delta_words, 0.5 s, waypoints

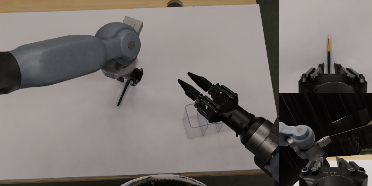R 105 935 413, -72 9 68, 65 43 63, 35. L -32 1149 499, 5 99 13, 93 0 -37, 26. Camera 1161, 0 93 38, 100 0 0

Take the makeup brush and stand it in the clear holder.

R right 0 tipaway 0 close 1 L left 1 down 1 tipaway 0 close 26
